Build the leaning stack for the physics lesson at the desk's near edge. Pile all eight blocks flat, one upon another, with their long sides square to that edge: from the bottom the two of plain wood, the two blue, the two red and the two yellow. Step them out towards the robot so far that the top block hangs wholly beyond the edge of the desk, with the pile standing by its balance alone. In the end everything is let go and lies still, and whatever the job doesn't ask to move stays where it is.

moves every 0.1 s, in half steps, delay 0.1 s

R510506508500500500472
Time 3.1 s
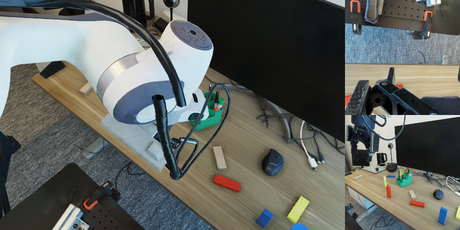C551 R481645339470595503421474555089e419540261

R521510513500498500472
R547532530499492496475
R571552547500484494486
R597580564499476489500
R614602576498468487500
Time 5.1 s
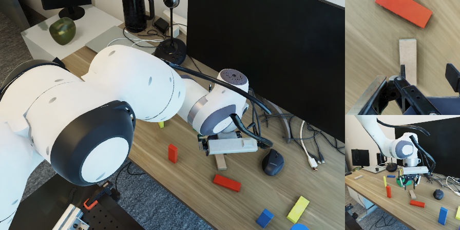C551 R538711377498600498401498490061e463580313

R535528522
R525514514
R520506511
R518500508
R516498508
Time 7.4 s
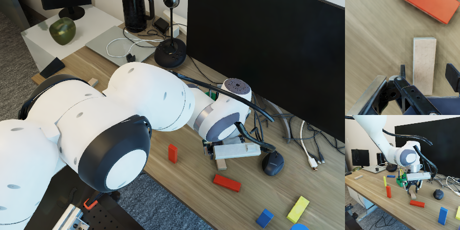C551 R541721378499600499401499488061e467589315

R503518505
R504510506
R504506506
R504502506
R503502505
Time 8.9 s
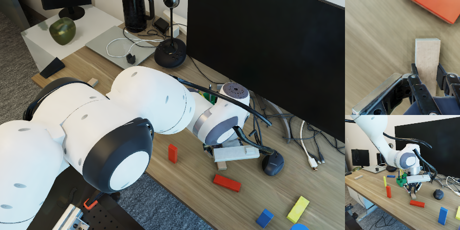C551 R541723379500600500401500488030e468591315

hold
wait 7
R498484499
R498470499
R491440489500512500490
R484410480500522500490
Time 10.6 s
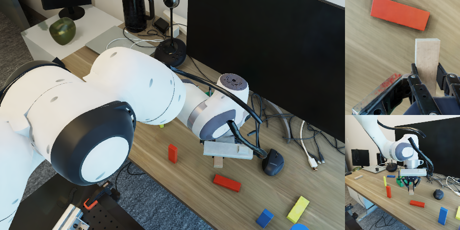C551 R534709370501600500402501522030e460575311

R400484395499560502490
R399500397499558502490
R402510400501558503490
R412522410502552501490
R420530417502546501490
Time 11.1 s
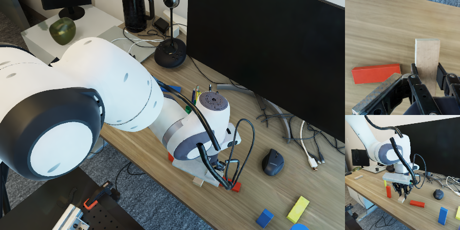C551 R521712355500600499415501553030e454567308

R438534438502532501490
R455534458502522501490
R474526477502512501490
R485524493502506501490
R491520501
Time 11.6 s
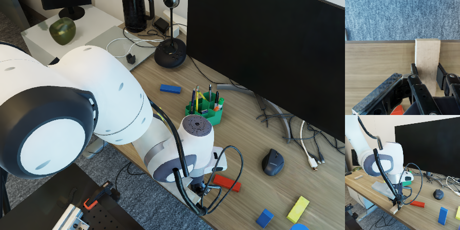C551 R513719346500600499424501565031e453566308

R494520506
R494514506
R496508507
R497504508
R499500508
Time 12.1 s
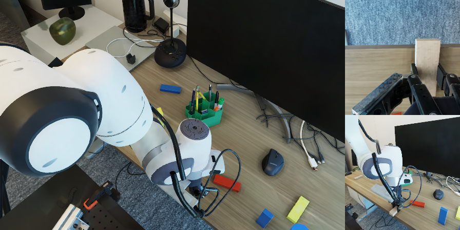C551 R513722346500600498424501565031e453567309

R499500508
R500500506
R501500504
hold
R504500501
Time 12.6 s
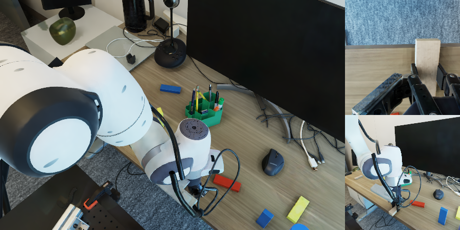C551 R512722347500600499424500565031e453567309

hold
hold
hold
hold
hold
hold
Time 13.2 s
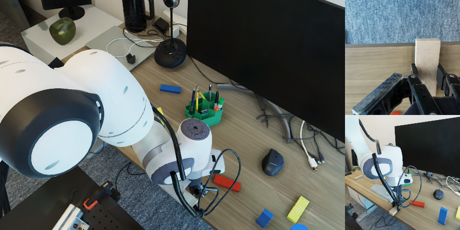C551 R513722347500600500424500565031e454567309

hold
R501500498500500500517
R501500498500500500517
R501500498500500500517
R501500498500500500508
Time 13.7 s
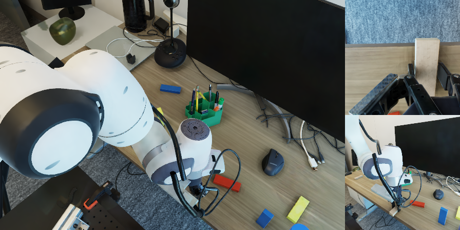C551 R513722347500600500424500565048e454567309

hold
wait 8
R500500500500500500507
R500500500500500500507
R500500500500500500505
hold
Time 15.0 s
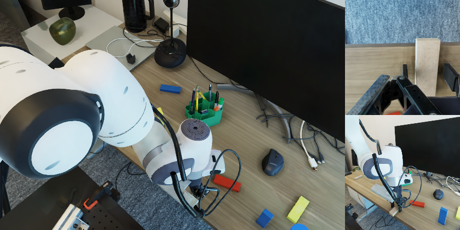C551 R513722347500600500424500565055e454567308

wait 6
R500484500500500500506
R500470500500500500506
R491436510
R482404517
R452384543499498502500
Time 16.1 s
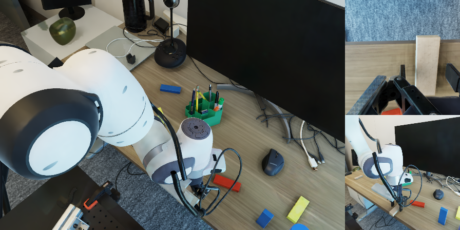C551 R514718348501600501424500565061e452565307

R424376563501498503500
R408396567
R407420560499498502500
R412440549
R437462524
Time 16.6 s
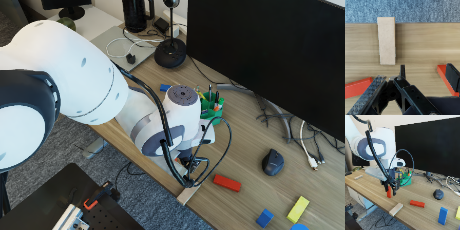C551 R502702364499600505422497563061e442557304

R441468525496500501500
R439470531
R431466543497498501500
R439470537
R437470543
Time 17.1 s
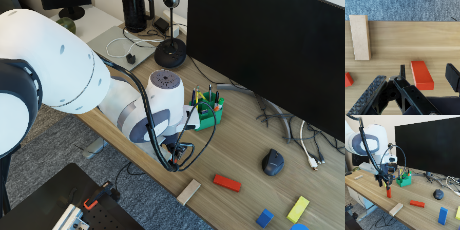C551 R492699373499600506421496561061e438555304

R438470547498500499500
R435470556498500499500
R446474543
R444476547497498501500
R444478549
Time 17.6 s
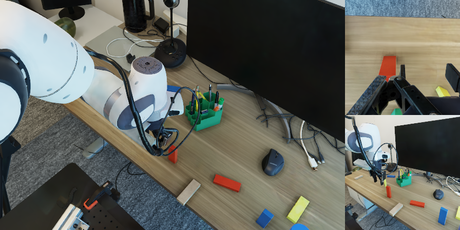C551 R481696384498600508420494560061e434555306

R437480557497498501500
R449484546
R446488549
R446492554496500499500
R441496563498498499500
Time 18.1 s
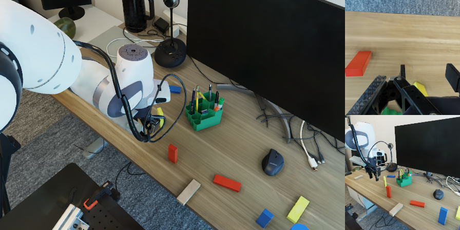C551 R472693393497599510419492559061e431555307

R452498549
R451502553
R448502556496500499500
R440502567496500499500
R451502553
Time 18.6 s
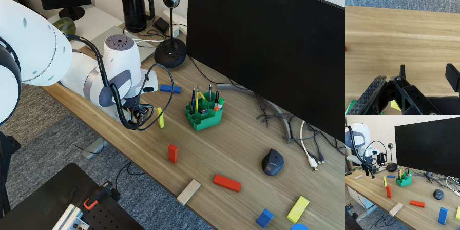C551 R461692405496599512418490557061e428558311

R450504555497498497500
R450504557
R445504566497498497500
R453504554
R451506558496498499500
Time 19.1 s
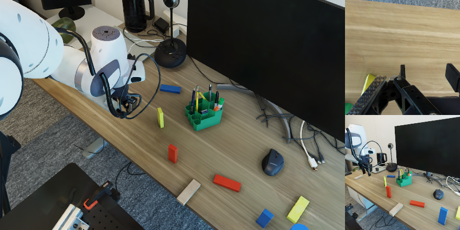C551 R452692415495599514417488555061e426561316

R451508560
R444508568497498497500
R455508555
R450510557497500497500
R448512561497500497500
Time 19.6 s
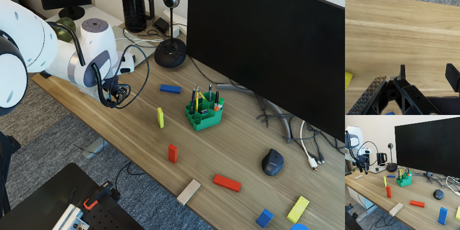C551 R442693426494599516416487553061e423565321

R442512567497500497500
R455510555
R451514558497498497500
R450516561
R443516570497498497500
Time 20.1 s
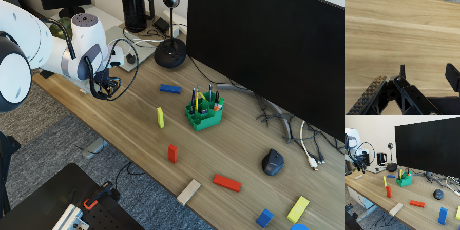C551 R433695436493598517415485551061e420571326

R454514556
R451518560497500495500
R450520563
R443522572497500495500
R453520558
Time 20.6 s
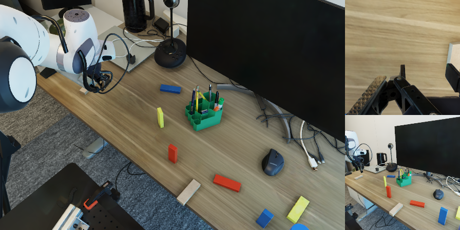C551 R422697448492598519415483550061e417580332

R452524562497500495500
R451530564497500495500
R445532572
R455528559497500495500
R456532557
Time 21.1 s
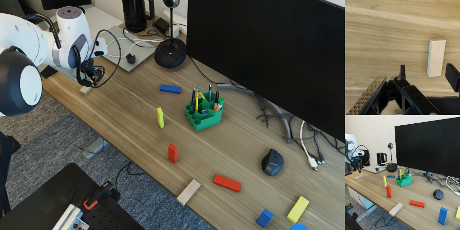C551 R413701457491598520414482548061e415589337

R462534553497500495500
R465534549498500493500
R472530541498502493500
R477530532498502493500
R481530525496502492500
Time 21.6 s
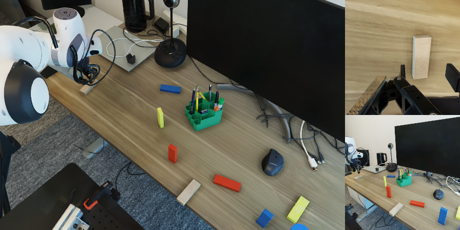C551 R407707465490597520414481547061e412601341

R485526520496502492500
R488524517496502492500
R489522513496502492500
R491516510496502492500
R492514506496502492500
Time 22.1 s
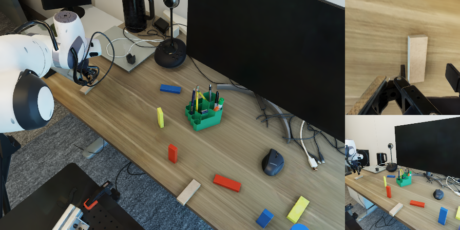C551 R406711467490597520414481547061e412607342

R494516504496502492500
R496516501496502492500
R496512501496502492500
R496508499496502492500
R496504499496502492500
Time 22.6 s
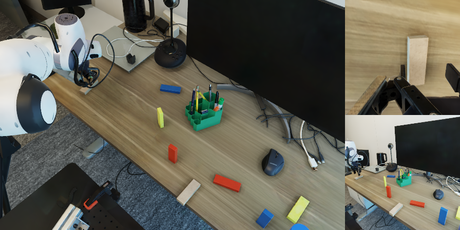C551 R406713468490597520414481547061e412610343

R496500499496502492500
R496500499496502492500
R497500497496502492500
R494502498497502495500
R496502499
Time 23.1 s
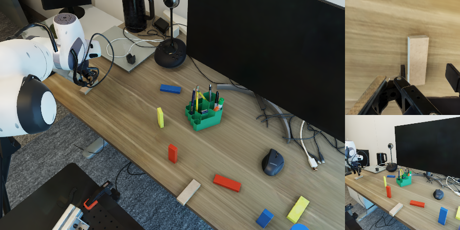C551 R405713468492598519414484548061e411611343

hold
hold
hold
hold
hold
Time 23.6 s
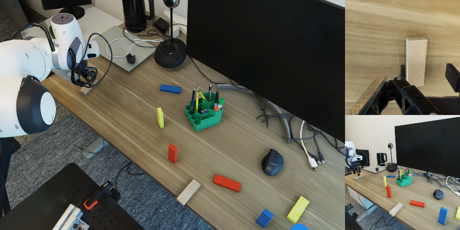C551 R405713468493598519414485548061e411612343

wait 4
R501510496
R502520494
R503534492
R503544492
R501542496
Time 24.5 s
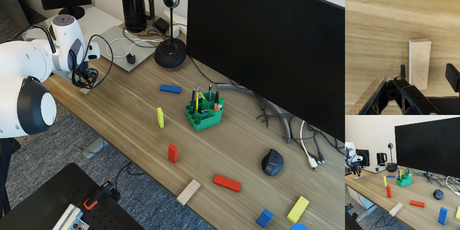C551 R405716466493598517414486548061e411613343

R501536503
R501526509
R500518513
R501510515506500500500
R501506515506500500500
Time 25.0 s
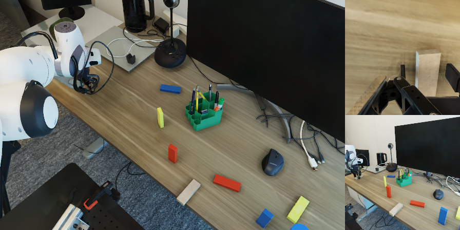C551 R405722465494598516414486549061e411616343

R501502515506500502500
R500502513
R501502511
R501502509
R500502506
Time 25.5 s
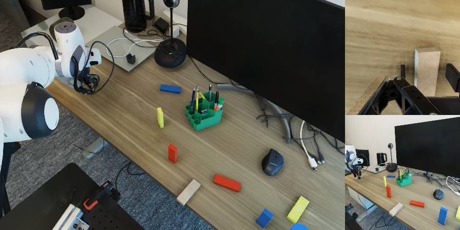C551 R406722466494598517414486548061e411617343

R501502504
R497500501502500501460
R497500501501500503460
R496498499499500502460
R495500496499500502466
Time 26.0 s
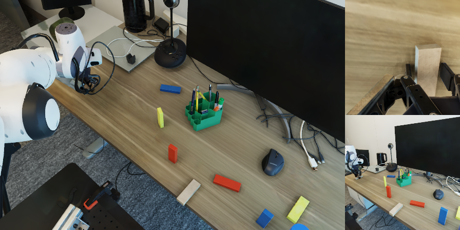C551 R406722467494598519414485549034e411618343

R495502496499500502476
R495502496499500502481
R495502496499500502481
R497502497499500502481
R497502495
R497502495
R499502496
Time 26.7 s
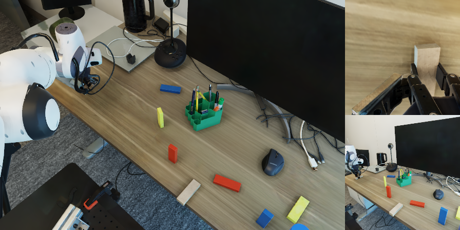C551 R406722467493598519414484549031e411617343

R499502496
R499502496
R499502496
R499502496
R499500496
R499486496
R499472496
R510448482
R523424470
R550404443
R571394418498504499490
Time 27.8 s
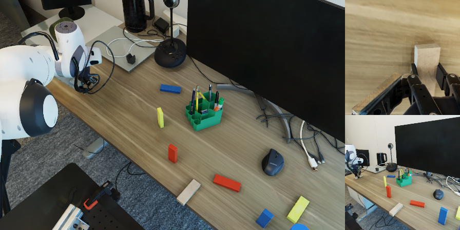C551 R408716465492598520414483548031e413607341

R578402404
R577414395
R569426394
R547446416
R545450420498504499490
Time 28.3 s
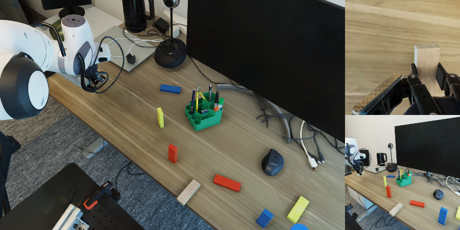C551 R420706452493598519415484550031e417589336

R548452423
R557448422
R550452439
R553450435503504499490
R555450434
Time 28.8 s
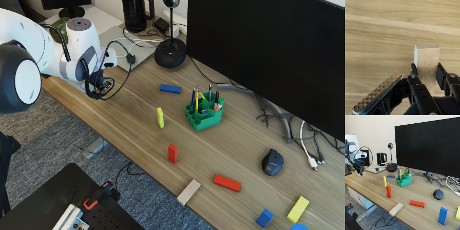C551 R428701441493598518415485551031e420577330

R562452428503506499490
R550456443
R554456440
R556454439502504501490
R563454430502506501490
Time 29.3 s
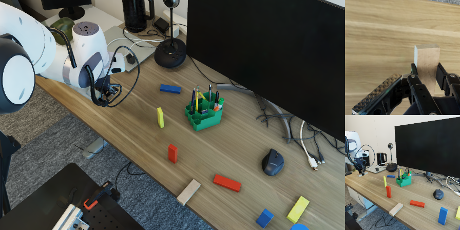C551 R437698429494598518416485552031e423568324

R554458446
R554458444503506499490
R557458443504504499490
R564458435504504499490
R553462448
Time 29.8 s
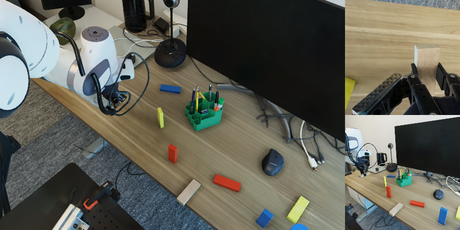C551 R446695418494598518417485554031e426562317

R556460445503506499490
R557460443504506499490
R563462437504506499490
R554464451504504499490
R557464447503504499490
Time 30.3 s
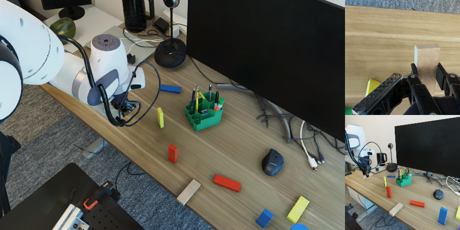C551 R456693406494598518418485556031e428557310

R560464446503506499490
R566466440504506499490
R556468453505506497490
R559468448505506497490
R562470447503506497490
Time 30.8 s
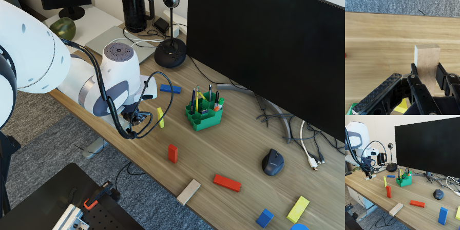C551 R464691396494598518419485557031e431553304

R569470438503506499490
R560470452503504499490
R563472449504504499490
R564474447505506497490
R571476439505506497490
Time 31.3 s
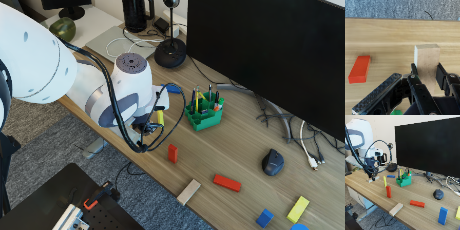C551 R473691385494598518420485559031e433551299

R560476452503506497490
R561476451503504497490
R563478449505504497490
R572482442504506499490
R562482453504506499490
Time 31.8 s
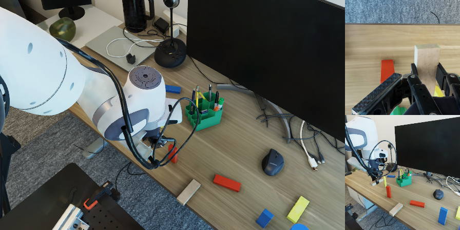C551 R484691372495598518422485560031e435549295

R564484452503506497490
R565488450503504497490
R571492444503504497490
R561490457505504497490
R566496454505506497490
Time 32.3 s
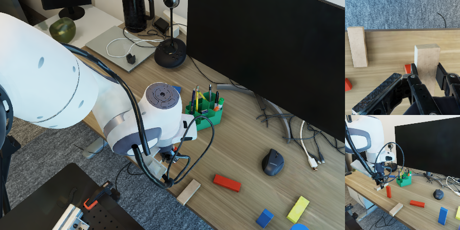C551 R492693362495598518423485561031e438549292

R568504455503506497490
R574512447503506497490
R564510460
R565524463
R564538464
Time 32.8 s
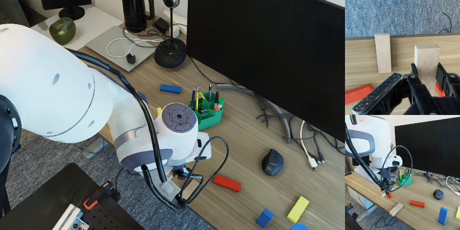C551 R500697351495598519424484563031e442550291

R569550464
R559540475
R554544488
R549542504
R547542511503504497490
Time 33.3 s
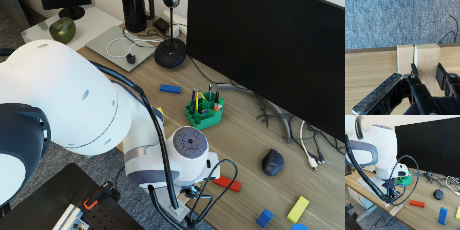C551 R504705343495598518424484563031e447553293

R546542513503504497490
R546536515503504497490
R542530518
R542524520505502497490
R539518521505502497490
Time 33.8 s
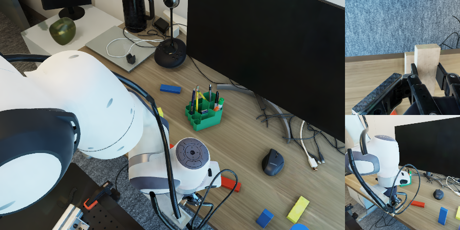C551 R505713342495598518424484563031e452557296

R539516521503502497490
R539510521504504495490
R537510523504504495490
R535512522505502497490
R535508522
